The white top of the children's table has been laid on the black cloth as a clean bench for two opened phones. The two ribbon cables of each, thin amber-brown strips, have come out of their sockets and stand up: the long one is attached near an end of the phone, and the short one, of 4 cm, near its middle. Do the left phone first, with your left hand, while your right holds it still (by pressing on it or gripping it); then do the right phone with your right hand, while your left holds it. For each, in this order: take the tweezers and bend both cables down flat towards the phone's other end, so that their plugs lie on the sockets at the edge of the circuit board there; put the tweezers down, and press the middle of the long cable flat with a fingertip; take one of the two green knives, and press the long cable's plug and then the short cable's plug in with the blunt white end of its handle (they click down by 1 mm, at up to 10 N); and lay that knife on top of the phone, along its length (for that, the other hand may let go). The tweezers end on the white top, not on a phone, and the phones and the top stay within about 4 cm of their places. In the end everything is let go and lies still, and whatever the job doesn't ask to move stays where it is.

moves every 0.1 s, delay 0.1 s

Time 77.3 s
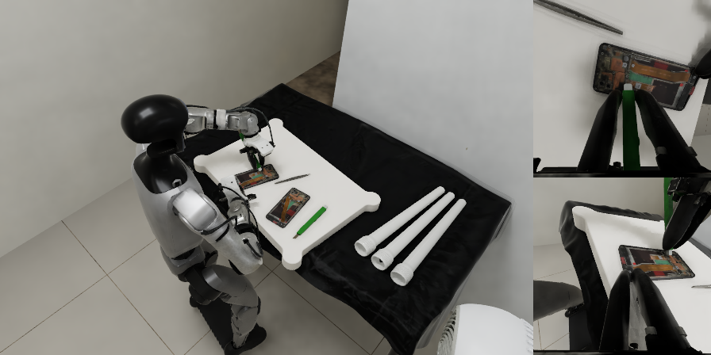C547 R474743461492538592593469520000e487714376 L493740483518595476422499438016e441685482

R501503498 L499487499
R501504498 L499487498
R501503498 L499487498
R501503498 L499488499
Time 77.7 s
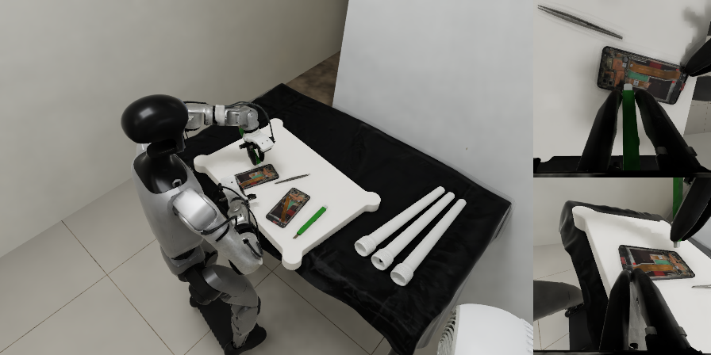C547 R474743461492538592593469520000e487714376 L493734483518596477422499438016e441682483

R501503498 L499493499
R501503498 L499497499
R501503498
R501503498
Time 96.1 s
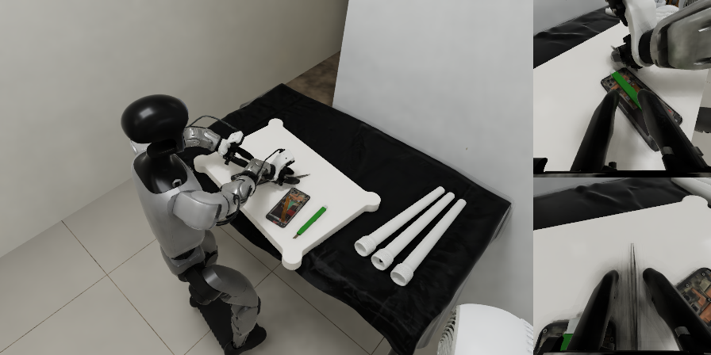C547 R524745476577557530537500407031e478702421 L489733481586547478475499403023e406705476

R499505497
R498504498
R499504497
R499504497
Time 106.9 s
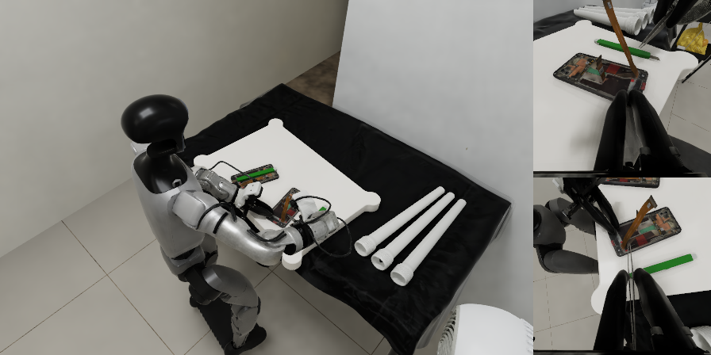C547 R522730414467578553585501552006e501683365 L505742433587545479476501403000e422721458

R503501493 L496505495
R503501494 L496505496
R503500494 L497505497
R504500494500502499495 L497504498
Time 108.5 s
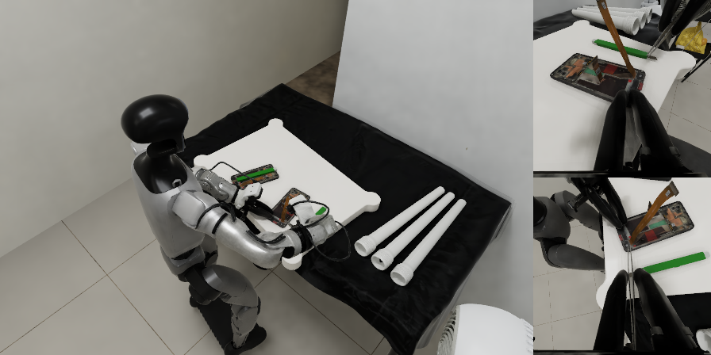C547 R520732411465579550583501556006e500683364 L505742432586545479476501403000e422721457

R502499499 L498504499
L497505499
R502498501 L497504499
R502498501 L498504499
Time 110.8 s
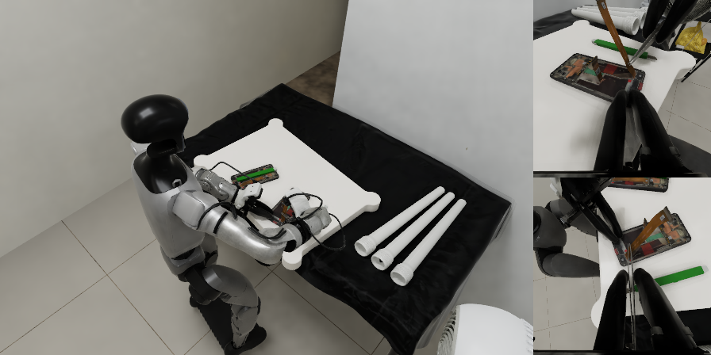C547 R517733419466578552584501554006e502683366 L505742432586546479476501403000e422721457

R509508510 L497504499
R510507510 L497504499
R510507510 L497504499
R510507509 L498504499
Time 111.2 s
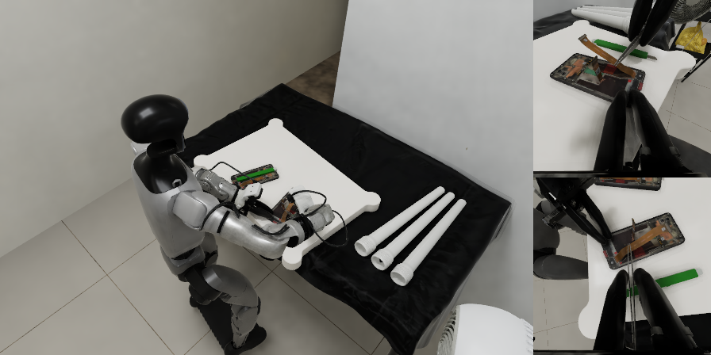C547 R521735424466578553584500554006e503686372 L505742432586546479476501403000e422721457

R509507509 L498504499
R509506509 L497504499
R509507510 L497505499
R508508508 L497505499
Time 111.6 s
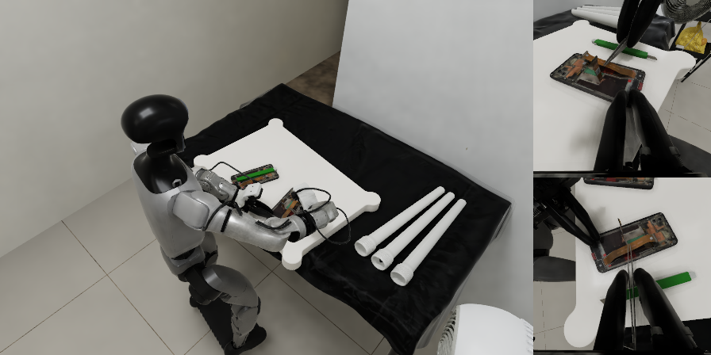C547 R524737428466578553585500553006e504688378 L505742432586546479475501403000e422721457

R507508506 L498504499
R505509503 L498504499
R503510502 L497505499
R502508501 L497504499
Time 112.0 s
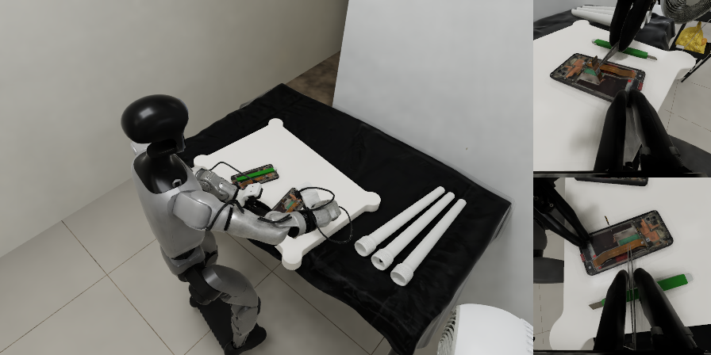C547 R526739430467578553585500553006e504690384 L505742432586546479475501403000e422721457

R501507501 L498504499
R500504500 L497504499
R499503499 L497505499
R497498497 L497504499
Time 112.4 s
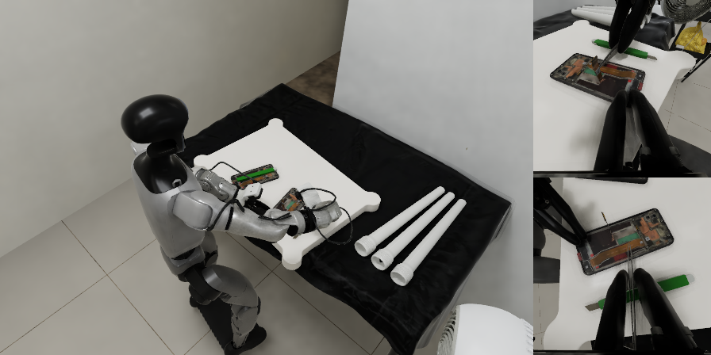C547 R526740431466578553584500554006e504691386 L505742432586546479475501403000e422721457

R497494495 L498504499
R493491495 L498504499
R490490498 L497505499
R489491497 L497504499
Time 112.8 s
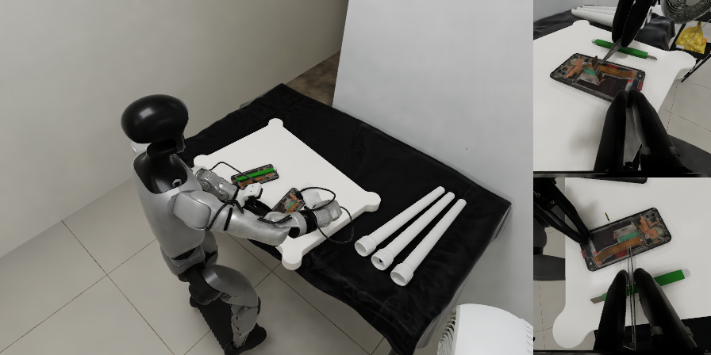C547 R527737428468579552585500553006e505689382 L505742432586546479475501403000e422721457

R487492496 L498504499
R486494495 L497505499
R485495494 L497505499
R484496496 L498504499
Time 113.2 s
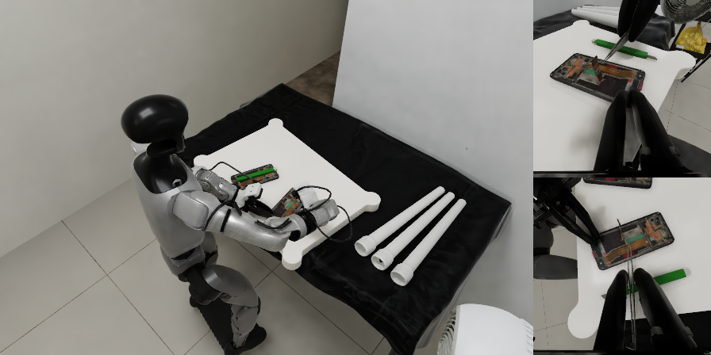C547 R523734426468580551585500553006e504686375 L505742432586546479475501403000e422721457

R484496498 L497504499
R484497503 L497504499
R484499507 L498504499
R487501510 L498504499
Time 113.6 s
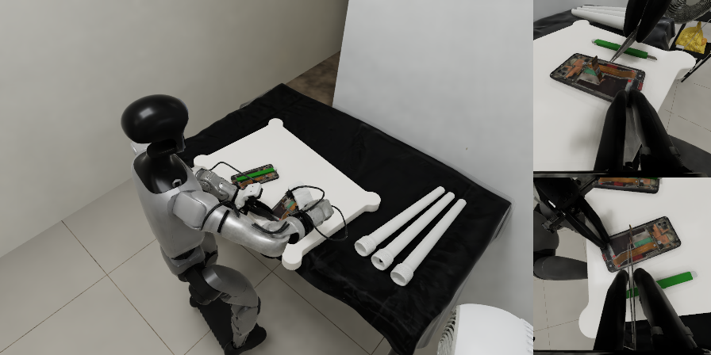C547 R519733425467579551584500554006e503684372 L505742432586546479475501403000e422721457

R491502511 L497505499
R498503512e504499511 L497504499
R502502514e504500515 L497504499
R506504513 L497505499
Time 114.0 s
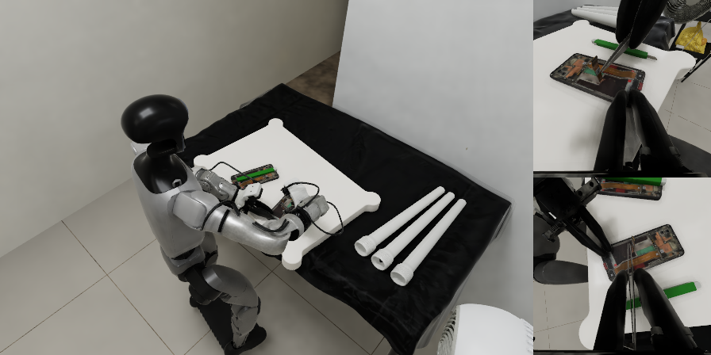C547 R517733430467579551584500554006e504684374 L505742432586546479475501403000e422721457

R508505512 L498504499
R509505512 L498504499
R509506511 L497504499
R509508509 L497505499
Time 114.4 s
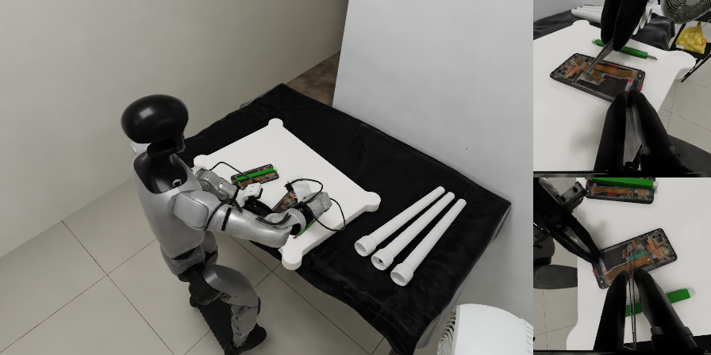C547 R520735434466578552584501554006e505686379 L505742432586546479475501403000e422721457

R508510507 L498504499
R506511505 L498504499
R505511503 L497504499
R503511500 L497504499
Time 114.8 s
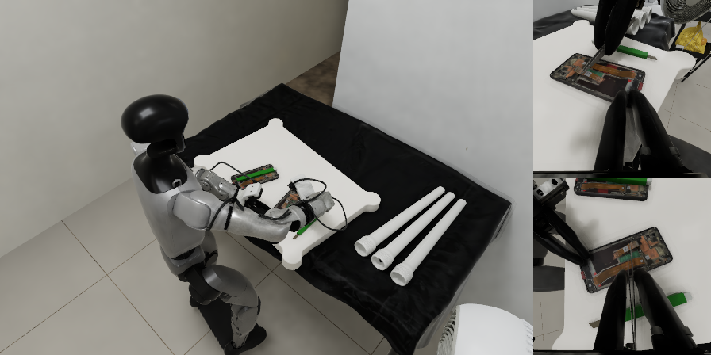C547 R522737437467578553585500553006e505688384 L505742432586546479475501403000e422721457

R501512499 L497505499
R499510498 L498504499
R498508499 L498504499
R498505499 L497505499
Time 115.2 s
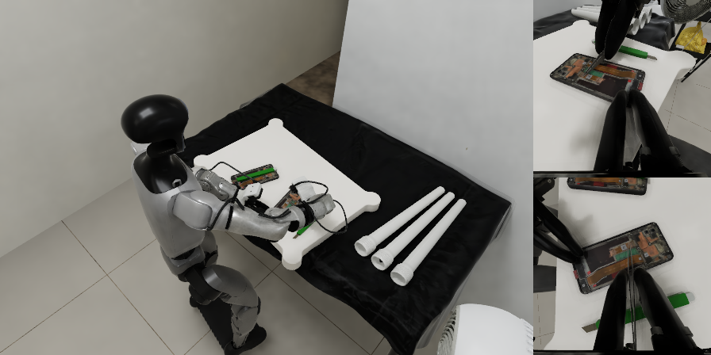C547 R523740437467578553585500553006e505690386 L505742432586546479475501403000e422721457

R498503499 L497504499
R498498498 L497504499
R498493498 L498504499
R499489499 L498504499
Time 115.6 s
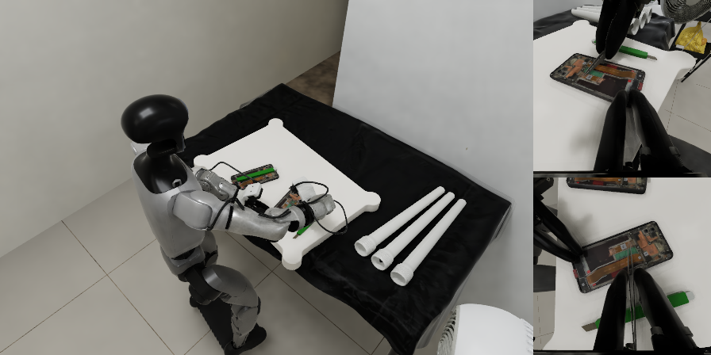C547 R524740436468578553585500552006e505690386 L505742432586546479475501403000e422721457

R497486501 L497504499
R497486501 L497504499
R497486501 L498504499
R497489502 L497505499
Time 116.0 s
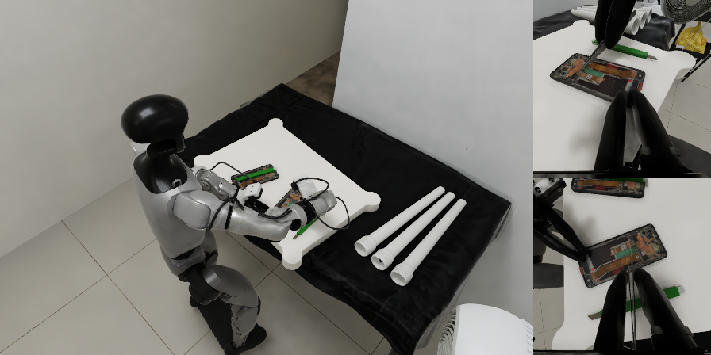C547 R524735436468580552585500553006e505687384 L505742432586546479475501403000e422721457

R497492503 L497505499
R497495503 L498504499
R498497503 L498504499
R498498502 L497504499
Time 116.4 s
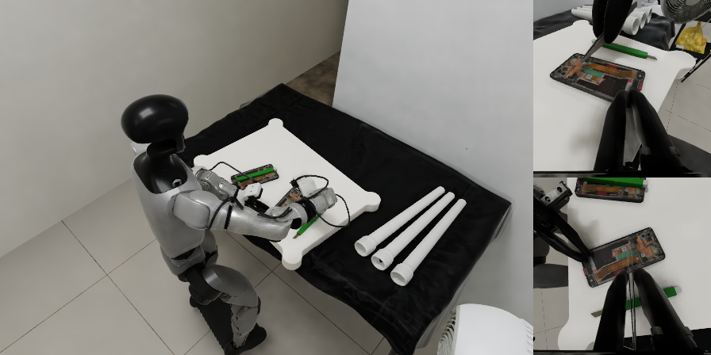C547 R524734436468580551585500553006e506686384 L505742432586546479475501403000e422721457

R498498502 L497505499
R498497503 L498504499
R499498502 L498504499
R499499502 L497505499
L497504499
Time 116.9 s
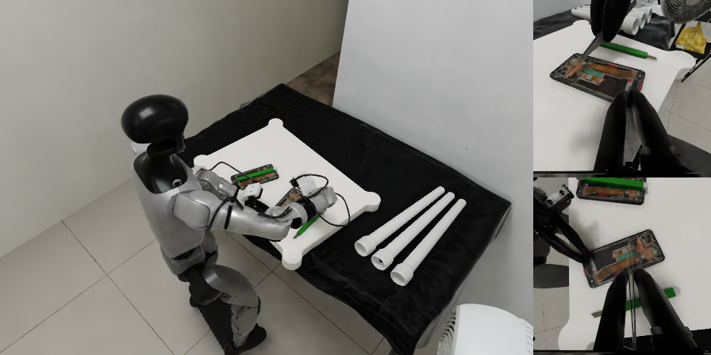C547 R524733436467579551584500554006e506686384 L505742432586546479475501403000e422721457

L498504499
L498504499
L497504499
L497504499
L498504499
R502500500501502500495 L498504499
R504501500501504500495 L497504499
R509502501502509500495 L497505499
R512503500503513500495 L498504499
R515504500503516500495 L497504499
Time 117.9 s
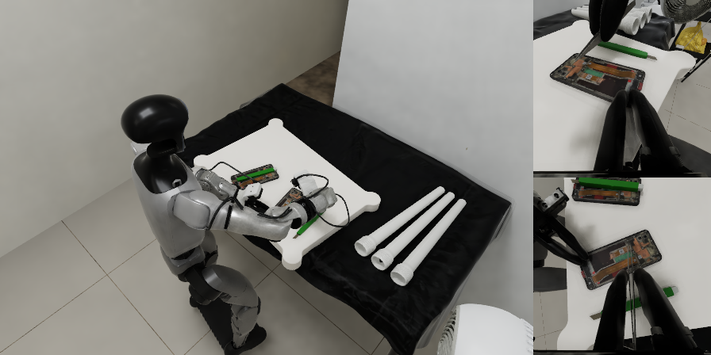C547 R526733437471578555588499547006e505686383 L505742432586546479475501403000e422721457

R516504501504517500495 L497504499
R516504502504517500495 L498504499
R517503501504517500495 L498504499
R517503501504517499495 L497505499
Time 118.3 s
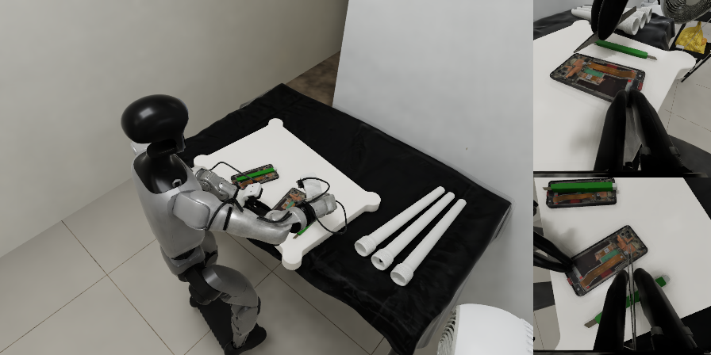C547 R531735438483576563596497529006e505687381 L505742432586546479475501403000e422721457

R517503501503518499495 L497504499
R517503501503518500495 L498504499
R516503501504517500495 L497504499
R517504500504517500495 L497505499
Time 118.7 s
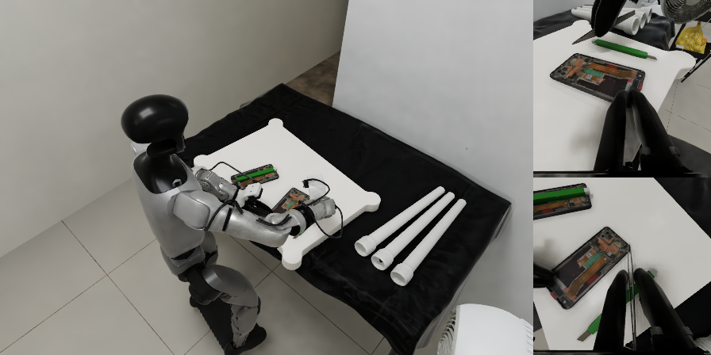C547 R536735438496574568599495511006e505688380 L505742432586546479475501403000e422721457

R516504501504517499495 L498504499
R517503501504517499495 L498504499
R516504501504517500495 L497504499
R516503501504517500495 L497505499
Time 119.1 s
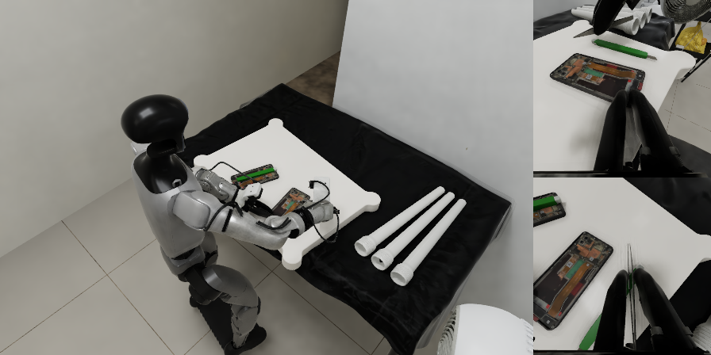C547 R542737439512570571599494488006e504690380 L505742432586546479475501403000e422721457

R517504500503518500495 L498504499
R517504499503518499495 L498504499
R517504500503517499495 L497504499
R517504499503517499495 L497505499
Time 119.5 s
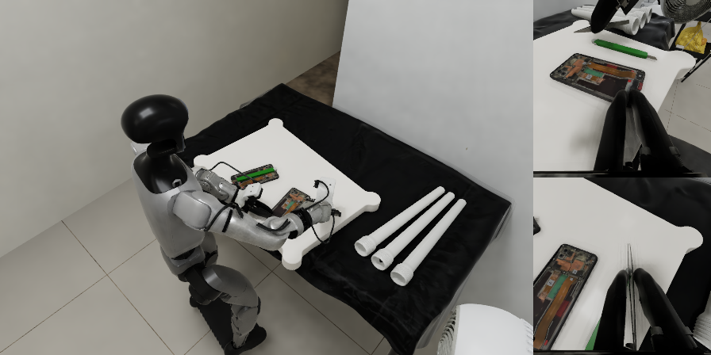C547 R547738440526567570595494470006e504692380 L505742432586546479475501403000e422721457

R517504500504518500495 L498504499
R517505498504518500495 L498504499
R518504498503518500495 L497505499
R518504498503518499495 L497504499
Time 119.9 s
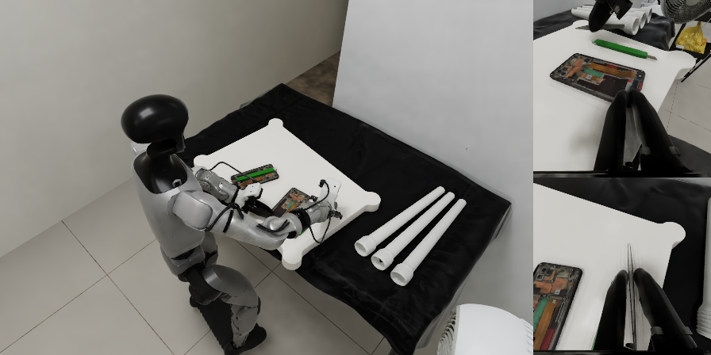C547 R552739441540564566587496452006e503694383 L505742432586546479475501403000e422721457

R518505498503518499495 L498504499
R518503498503517499495 L498504499
R518504497503517499495 L497504499
R518503497503517499495 L497504499
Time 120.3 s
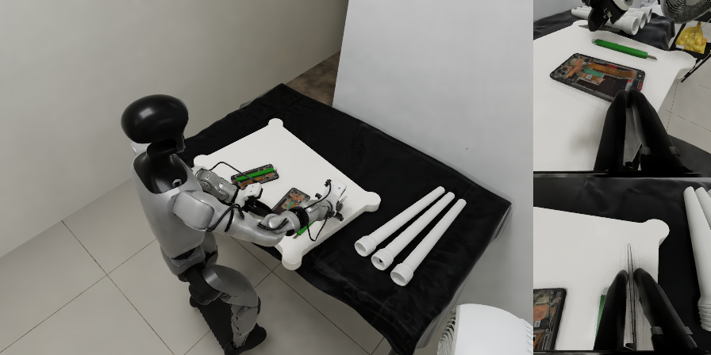C547 R558740441553561559576498435006e502696387 L505742432586546479475501403000e422721457

R517502499503516498495 L498504499
R515504498502513498495 L498504499
R512506497502510498495 L497505499
R508508496500506498495 L498504499
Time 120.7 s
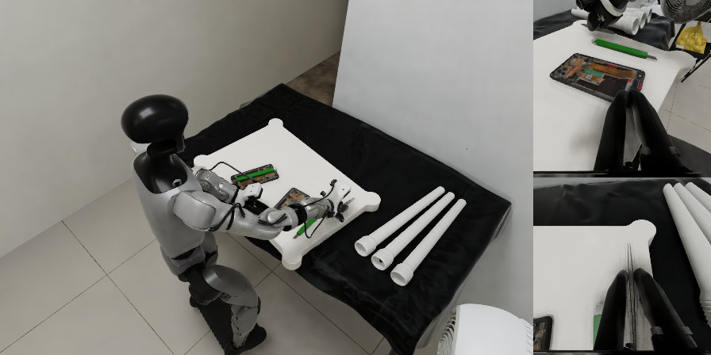C547 R562742442562559551563501422006e501698393 L505742432586546479475501403000e422721457

R505508497499502498495 L498504499
R502507498 L498504499
R502506498498499498495 L497505499
R501504498497499498514 L497504499
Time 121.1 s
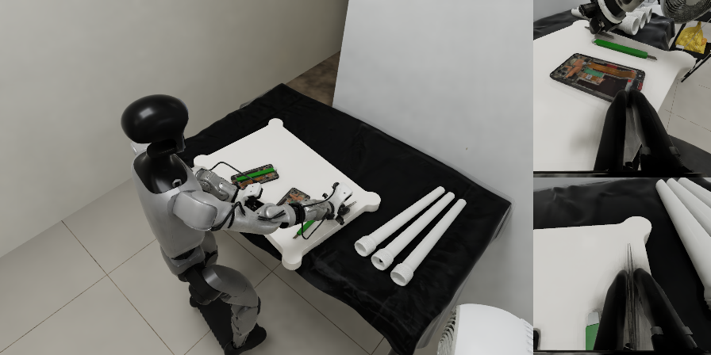C547 R564744441565558549559503419006e500698397 L505742432586546479475501403000e422721457

R500504498497499498514 L497504499
R499504498497498498511 L498504499
R499504498497498499500 L498504499
R499502498496498499500 L497504499
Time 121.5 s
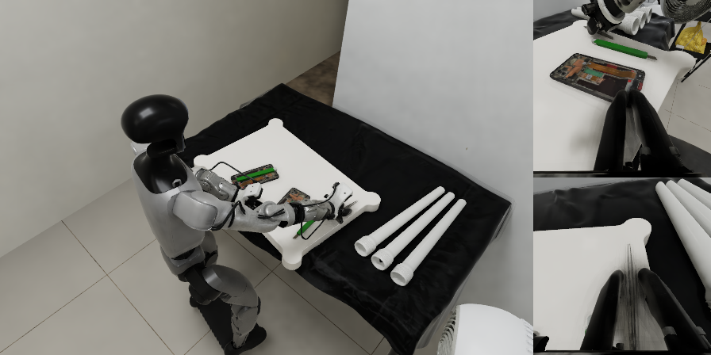C547 R564744441566557550559503419018e500698398 L505742432586546479475501403000e422721457

R499501497496499499500 L497504499
R498496499497498499500 L497505499
R498491500 L498505499
R498487501 L498504499
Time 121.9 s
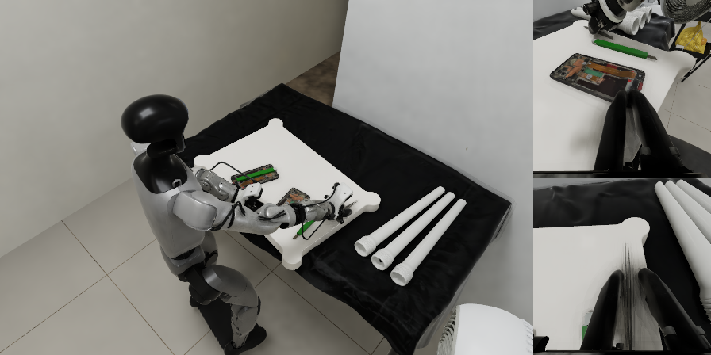C547 R564744440566558548559500420018e500698396 L505742432586546479475501403000e422721457

R498486503 L497504499
R498487503 L497505499
R498489502 L497504499
R499492502 L497504499
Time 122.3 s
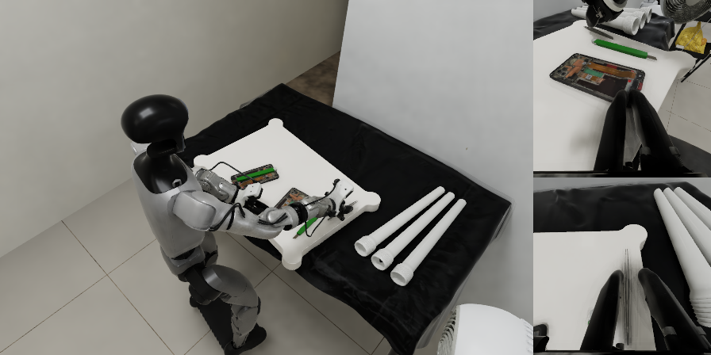C547 R564739440565558549560499420018e502697392 L505742432586546479475501403000e423721457

R499496502 L497504499
R499498501 L498504499
R500498501 L498504499
R500498502 L497505499
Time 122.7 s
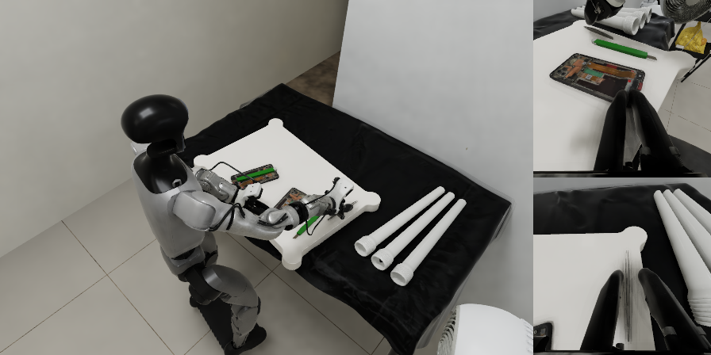C547 R564738441565558549560499420018e502697391 L505742432586546479475501403000e423721457

L497504499
L498504499
L498505500
L497504499
L498504500
L497504500
L497504499
L498504499
L498505500
L497505500
R498500500500498500482 L498504500
R496500499499496500482 L497504500
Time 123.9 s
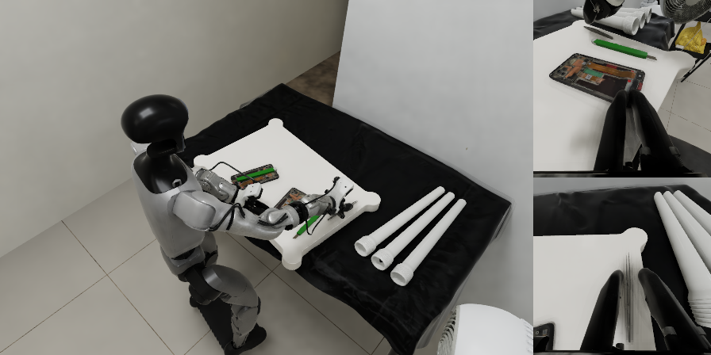C547 R564738441565558549560499420013e502696391 L505742432586546478475501403000e423721457

R491500500498490500493 L497504500
R486502500497486501500 L498504499
R483504499496483501500 L498505500
R482504499495482501500 L498504500
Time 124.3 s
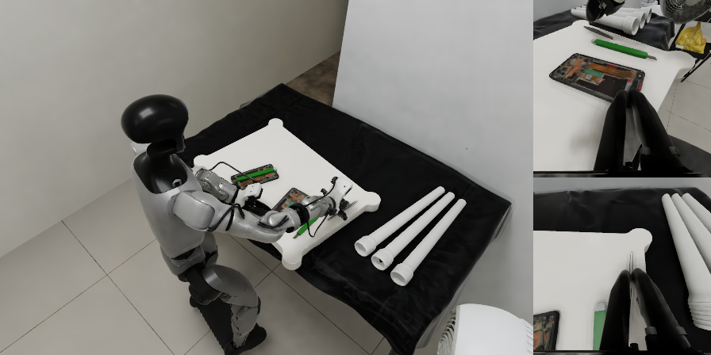C547 R561737441560558555568499427000e502696388 L505742432586546478475501403000e423721457

R481503498495482500500 L497505500
R481503498495483500500 L497504500
R481503498496484500500 L498504500
R481504498496484501500 L498504500
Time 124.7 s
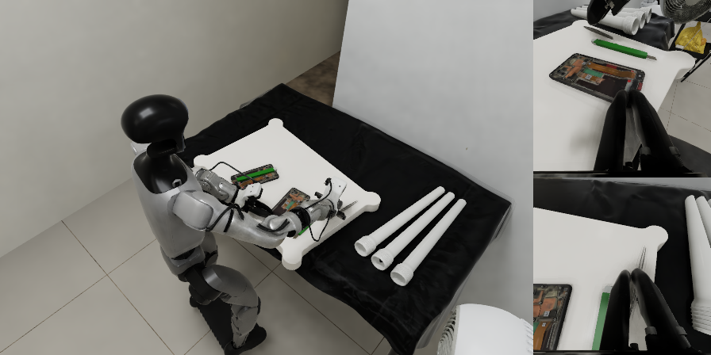C547 R556737441547561564582497443000e503694383 L505742432586546478475501403000e423721457

R482503497496484501500 L497504500
R483502497496484500500 L497504500
R483502497496485500500 L498504500
R484501497497485499500 L498504500
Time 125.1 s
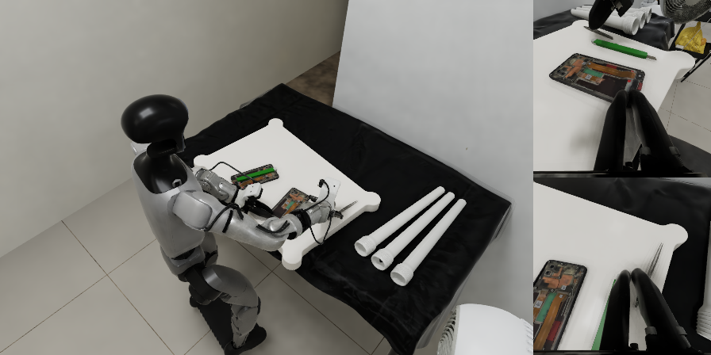C547 R549737440533564569591497459000e503693381 L505742432586546478475501403000e423721457

R484500497497485500500 L497505500
R484500497497485499500 L498504500
R484501497497485500500 L498504500
R484500497497486499500 L497504500
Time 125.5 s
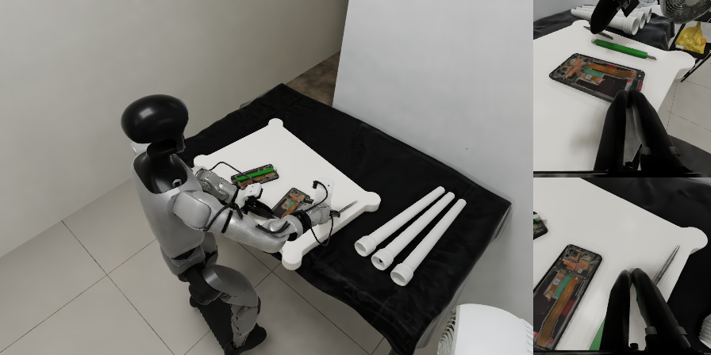C547 R544737440520566572597496476000e503692379 L505742432586546478475501403000e423721457

R484500496497486500500 L498504500
R484500496497486500500 L498504500
R484500497497486500500 L498504500
R485501496497486499500 L498504500
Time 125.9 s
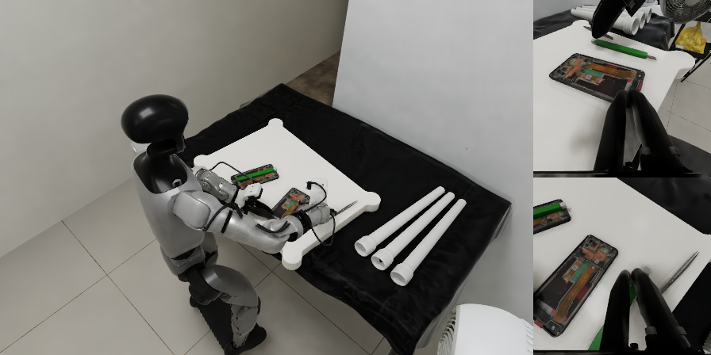C547 R538737440507568573600497493000e504691378 L505742432586546478475501403000e423721457

R485501495497486499500 L498504500
R485501495497486499500 L498504500
R485501495497486500500 L498504500
R485501496497486500500 L498504500
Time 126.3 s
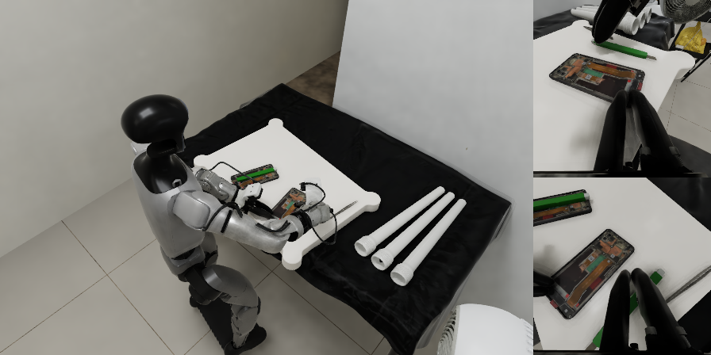C547 R531737439493570571599497513000e504690377 L505742432586546478475501403000e423721457

R485501495497486500500 L498504500
R485502495497486499500 L498504500
R485503495497486500500 L498504500
R486503495497487500500 L498504500
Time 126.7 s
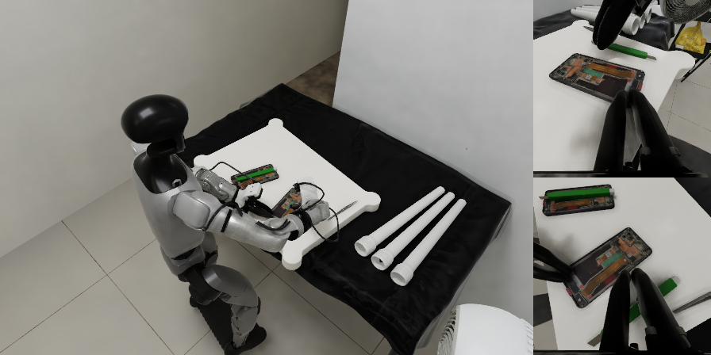C547 R526737438482572567596498528000e504689378 L505742432586546478475501403000e423721457

R492502496498492500500 L498504500
R493502496498492499500 L498504500
R492502496498491500500 L498504500
R492503496498491500500 L498504500
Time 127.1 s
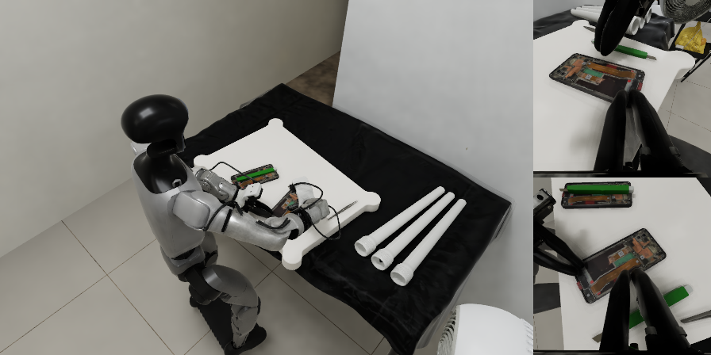C547 R522738437473573563592499540000e504689379 L505742432586546478475501403000e423721457

R492503496498492500500 L498504500
R493504496498493499500 L498504500
R493503497498493499500 L498504500
R495503497498495500500 L498504500
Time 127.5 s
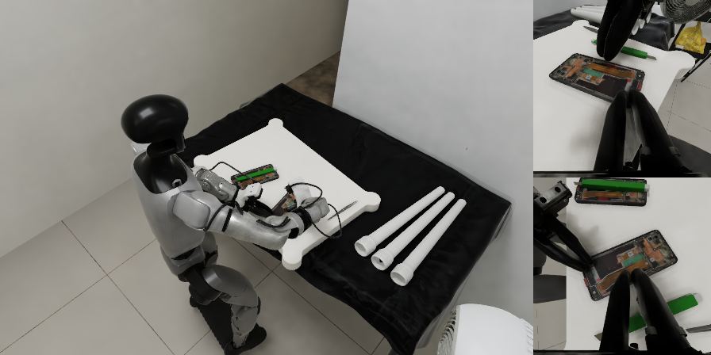C547 R519738437467574559587500549000e504689379 L505742432586546478475501403000e423721457

R497504498499496500500 L498504500
R498506498 L498504500
R499507498499498500500 L498504500
R499508497 L498504500
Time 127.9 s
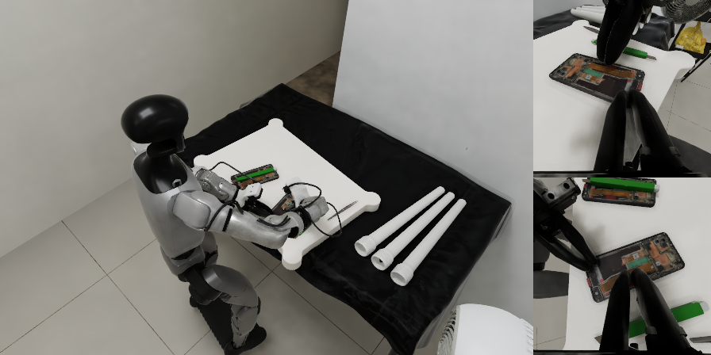C547 R517739437464574557584500554000e504690380 L505742432586546478475501403000e423721457

R499506497 L498504500
R500506496 L498504500
R501507497 L498504500
R502507497 L498504500
